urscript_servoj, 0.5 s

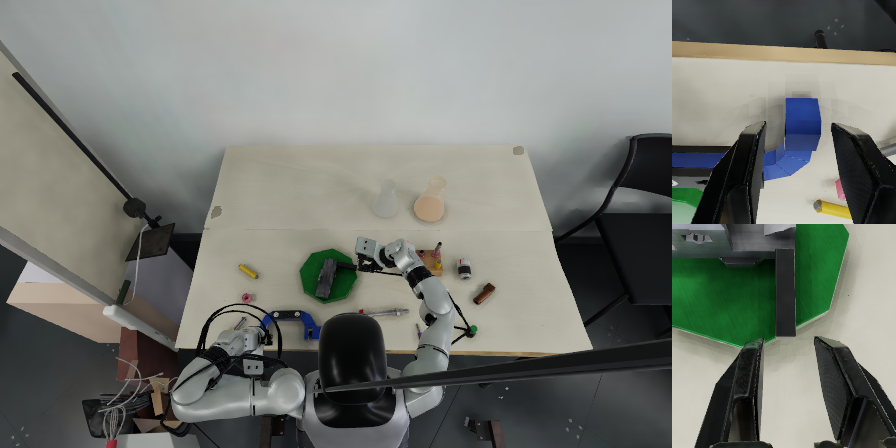R joints -82 -39 67 44 39 24 59, 381 -45 61, 17 62 -77, 97 -26 1, 28. L joints -120 116 -138 -34 64 -37 -21, 185 247 24, 33 3 -94, 1 100 3, 37. Camera -96 17 1053, 53 1 -85, -3 -100 -3
servoj([-1.4247, -0.6837, 1.1710, 0.7615, 0.6890, 0.4176, 1.0362]) # right
rq_move(170) # right
servoj([-2.0875, 2.0180, -2.4111, -0.6014, 1.1247, -0.6543, -0.3740]) # left
rq_move(143) # left

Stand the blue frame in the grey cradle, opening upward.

rq_move(168) # right
servoj([-2.0599, 1.9447, -2.4745, -0.5716, 1.1378, -0.5492, -0.3436]) # left
rq_move(138) # left
